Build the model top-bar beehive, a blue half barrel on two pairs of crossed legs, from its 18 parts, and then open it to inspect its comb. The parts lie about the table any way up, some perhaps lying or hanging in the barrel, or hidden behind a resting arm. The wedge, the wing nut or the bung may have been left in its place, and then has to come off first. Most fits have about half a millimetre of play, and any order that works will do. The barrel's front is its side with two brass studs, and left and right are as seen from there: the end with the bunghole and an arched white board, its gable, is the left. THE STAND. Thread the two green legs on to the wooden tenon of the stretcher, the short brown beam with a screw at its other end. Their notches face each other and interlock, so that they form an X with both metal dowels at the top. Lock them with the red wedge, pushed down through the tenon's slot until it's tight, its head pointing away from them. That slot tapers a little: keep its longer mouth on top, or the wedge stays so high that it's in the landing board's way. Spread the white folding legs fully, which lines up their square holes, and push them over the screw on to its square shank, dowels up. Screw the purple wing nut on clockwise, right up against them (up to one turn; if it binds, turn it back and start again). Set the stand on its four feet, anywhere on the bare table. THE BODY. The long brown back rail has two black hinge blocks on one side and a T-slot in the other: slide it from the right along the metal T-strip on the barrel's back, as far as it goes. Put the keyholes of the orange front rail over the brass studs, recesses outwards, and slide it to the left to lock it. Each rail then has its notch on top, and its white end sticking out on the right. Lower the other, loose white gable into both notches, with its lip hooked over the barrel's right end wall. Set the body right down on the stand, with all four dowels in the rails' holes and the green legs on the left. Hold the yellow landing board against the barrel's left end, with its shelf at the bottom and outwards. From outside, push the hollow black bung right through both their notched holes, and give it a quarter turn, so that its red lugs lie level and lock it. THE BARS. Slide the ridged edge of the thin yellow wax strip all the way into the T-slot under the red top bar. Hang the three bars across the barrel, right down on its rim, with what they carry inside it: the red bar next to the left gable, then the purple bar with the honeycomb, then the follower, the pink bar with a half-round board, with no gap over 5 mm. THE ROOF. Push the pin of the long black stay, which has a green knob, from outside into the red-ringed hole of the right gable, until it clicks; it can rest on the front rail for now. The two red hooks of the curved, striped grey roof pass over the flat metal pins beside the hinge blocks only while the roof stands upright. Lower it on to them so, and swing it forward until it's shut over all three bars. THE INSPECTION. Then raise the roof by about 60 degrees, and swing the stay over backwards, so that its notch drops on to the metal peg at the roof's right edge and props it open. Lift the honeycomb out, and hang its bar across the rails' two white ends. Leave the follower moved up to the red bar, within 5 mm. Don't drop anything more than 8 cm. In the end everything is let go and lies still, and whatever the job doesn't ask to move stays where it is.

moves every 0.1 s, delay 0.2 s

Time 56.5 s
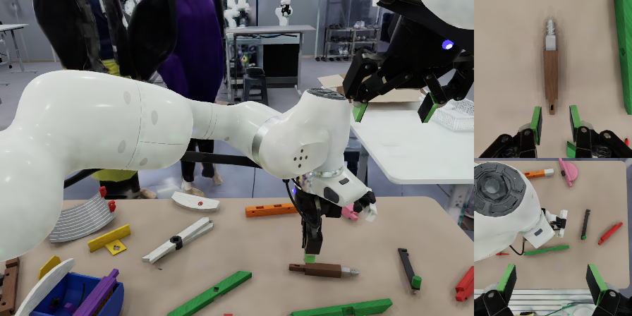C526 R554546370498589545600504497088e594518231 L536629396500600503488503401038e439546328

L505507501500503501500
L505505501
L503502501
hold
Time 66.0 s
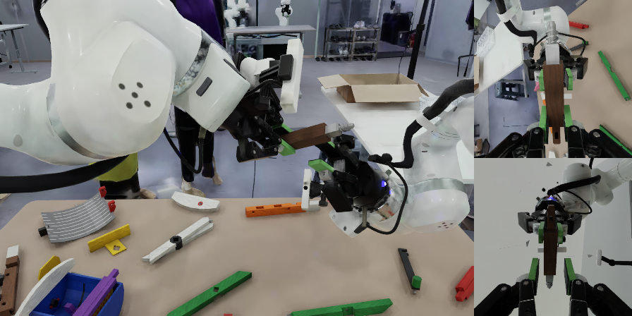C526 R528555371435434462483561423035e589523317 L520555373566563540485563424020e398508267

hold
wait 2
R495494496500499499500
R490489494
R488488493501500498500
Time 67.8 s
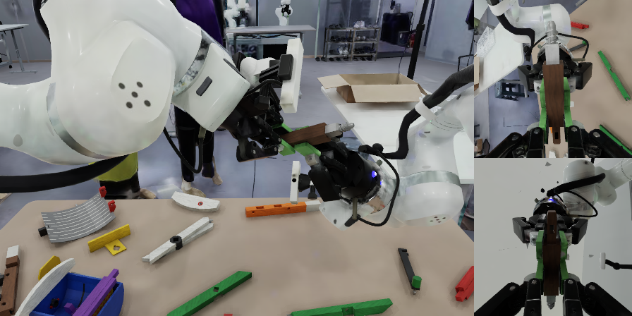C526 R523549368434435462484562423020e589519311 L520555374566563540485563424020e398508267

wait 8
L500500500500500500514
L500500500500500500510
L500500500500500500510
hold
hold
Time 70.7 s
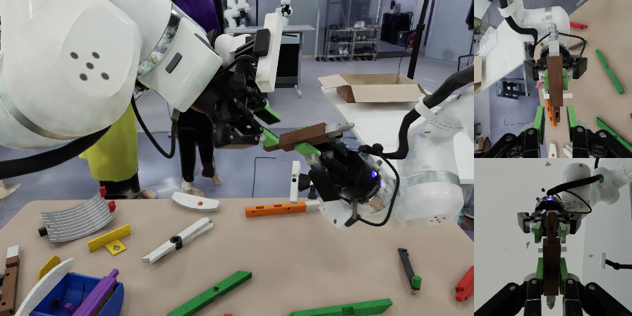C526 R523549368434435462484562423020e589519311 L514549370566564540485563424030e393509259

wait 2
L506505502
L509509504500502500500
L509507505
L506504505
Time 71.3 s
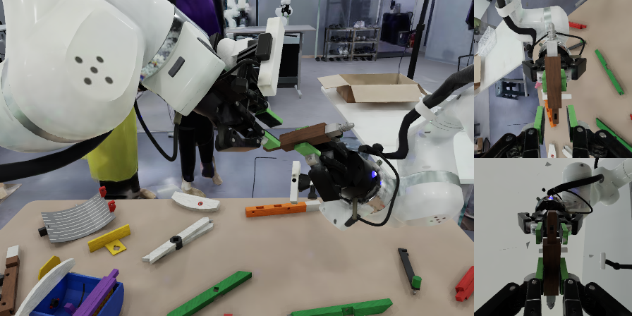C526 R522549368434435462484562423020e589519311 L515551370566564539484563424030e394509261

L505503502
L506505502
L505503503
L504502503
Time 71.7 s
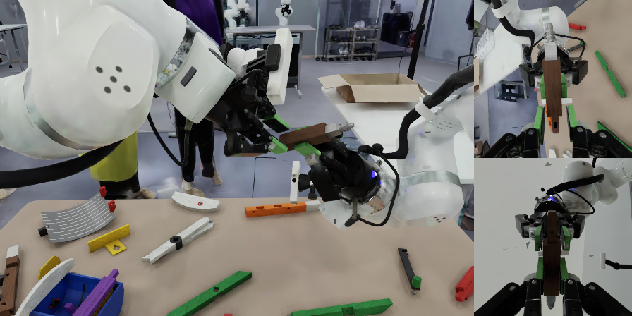C526 R522549368434435462484562423020e589519311 L518553372567563539484563424030e396509264

L504503503
L505505503
L505504503
L502501501
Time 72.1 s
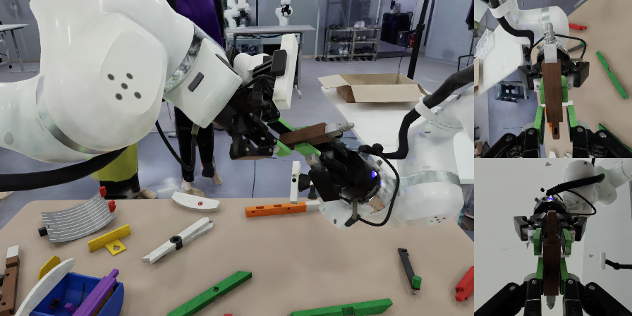C526 R522549368434435462484562423020e589519311 L519554373567563538483563424030e397508266

hold
L500499500499500500470
L500499500499500500470
L500499500500500500473
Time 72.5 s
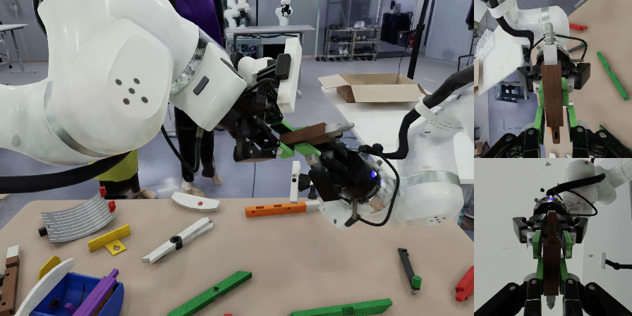C526 R522549368434435462484562423020e589519311 L520555373567563538484563424027e397508267

L500500500500500500480
L500500500500500500480
L500500500500500500480
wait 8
R500500500500500500514
R500500500500500500510
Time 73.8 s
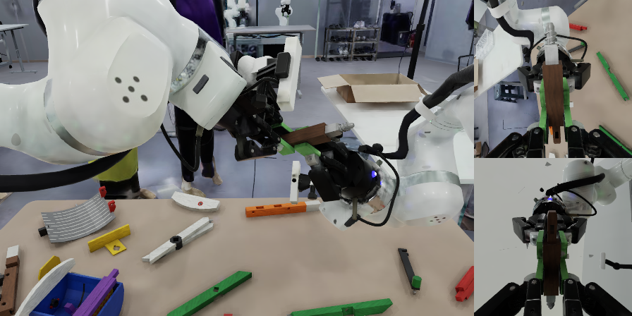C526 R522549368434436462485562423020e589519311 L520555373567563538484563424020e397508267

R500500500500500500510
hold
hold
hold
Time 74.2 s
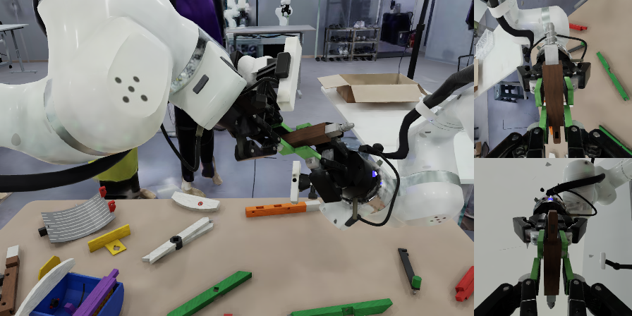C526 R523549368434435462484562423030e589519312 L520555373567563538484563424020e397508267

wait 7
R504504502
R507507504
R509508505
R506505503
R503503502
R504504502
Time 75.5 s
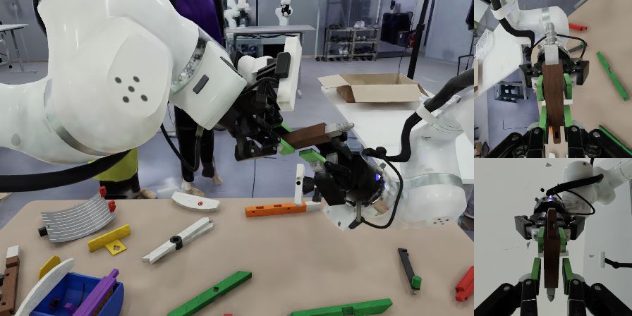C526 R525551369434435462485561423030e589520313 L520555373567563538484563424020e397508267

R506506503
R507506503
R506505503
R503503502
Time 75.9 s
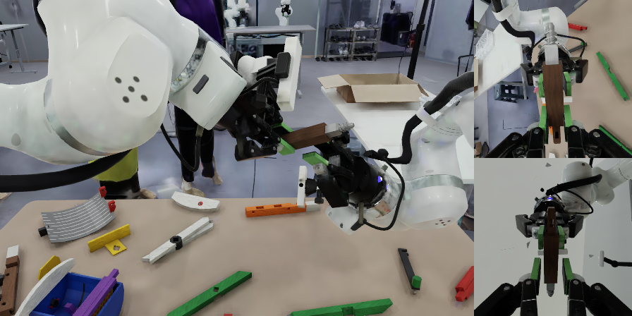C526 R527553370434435462485561423030e589521315 L520555373567563538484563424020e397508267

R502501501
hold
hold
hold
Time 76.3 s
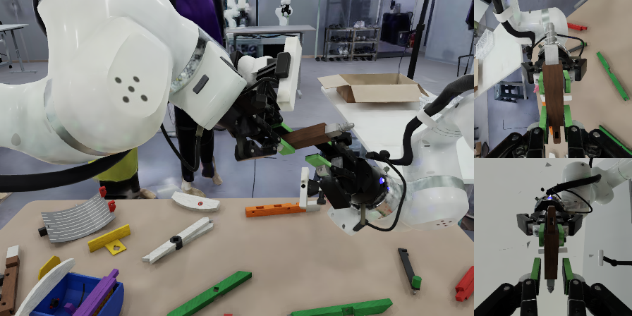C526 R527554371434436462485562423030e590522316 L520555373567563538484563424020e399508269

hold
L498485515495497506490
L496469531490493511490
L495473542489493513490
L498492538491495510490
L501507534493495508490
L498499522496496505490
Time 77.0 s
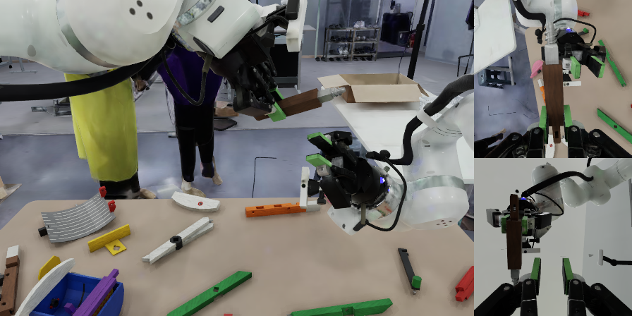C526 R528554371434436462485562423030e590522316 L518546385555576534482551416020e403508276

L497502520496497506490
L497513522494496507490
L497517534493495508490
L499510525496497505490
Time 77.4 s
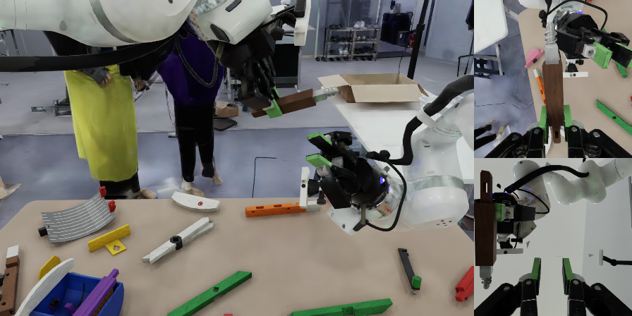C526 R528554371434436462485562423030e590522316 L516550396544584531483541411020e407510290

L498511518496497505490
L497518516494496507490
L497526527493495509490
L500517522495497506490
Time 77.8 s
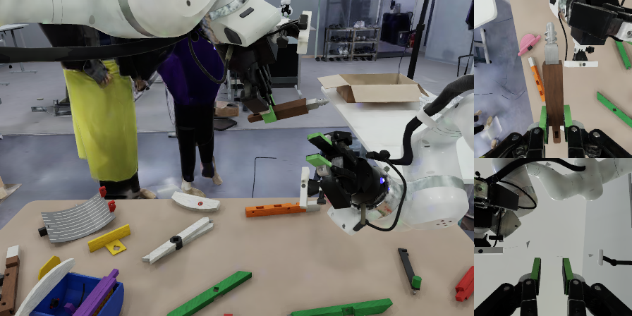C526 R528554371434435462485562423030e590522316 L515557406535590525484532407020e412515303

L499514514496497505490
L496519512495496507490
L497531520494495508490
L502522517496497505490
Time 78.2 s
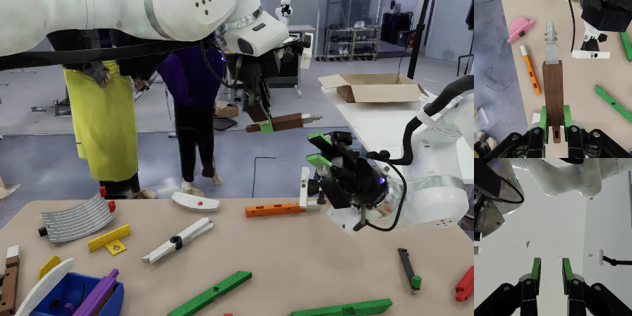C526 R528554371434435462485562423030e590522316 L514566413525595520486524404020e417521314

L498517512496497505490
L495521509495496507490
L498533515494495508490
L502524513496497504490
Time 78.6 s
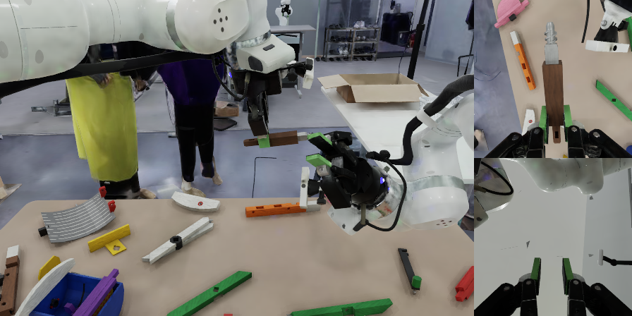C526 R528554371434435462485562423030e590522316 L513577419516598513489515402020e423530323

L499518509497497504490
L495520508496497505490
L498534511495496507490
L502526510497497504490
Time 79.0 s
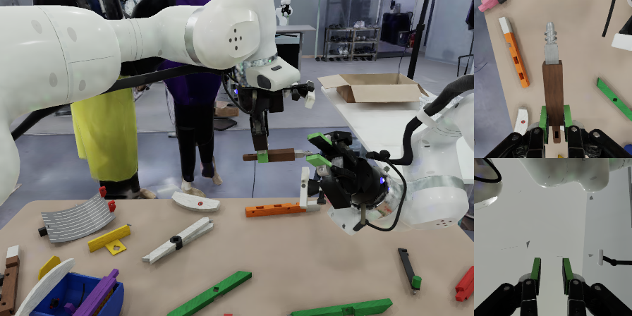C526 R528554371434435462485562423030e590522316 L513588423509599507493508401020e429540330

L499519507499498503490
L496521505499499502490
L496535508498499503490
L500527507
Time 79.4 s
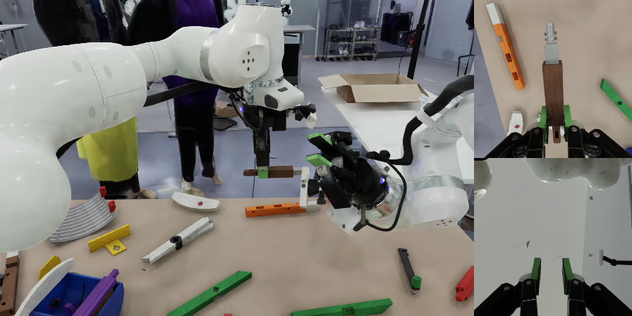C526 R528554371434435462485562423030e590522316 L513599426503600503496503400020e435550335

L500521506
L499523504500499501490
L498536505
L499526505
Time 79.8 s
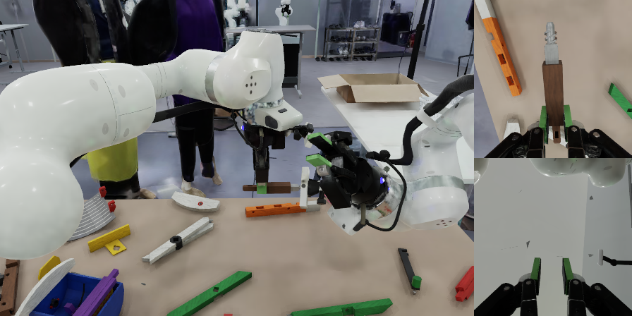C526 R528554371434436462485562423030e590522316 L513611428502600502496502400020e435554337

L499522503
L498523502
L499531503
L499526504
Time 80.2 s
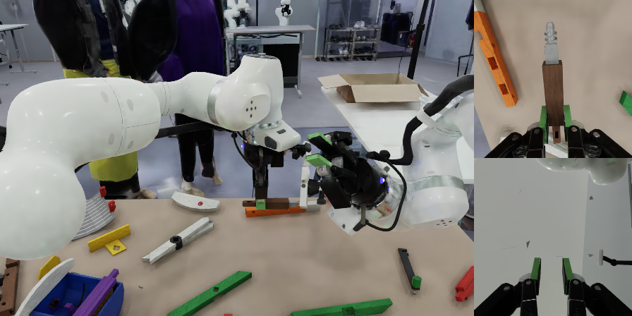C526 R528554371434436462485562423030e590522316 L513623429502600501496501400020e435556338

L499510502
L499508501
L499510501
L499514501
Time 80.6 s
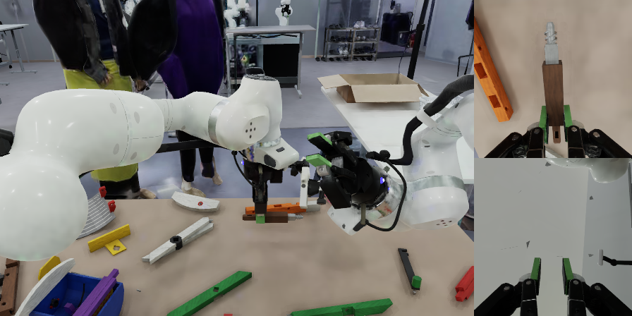C526 R528554371434436462485562423030e590522316 L513630430502600501496501400020e434557339

L499511502
L499507502
L499506502
L499507501
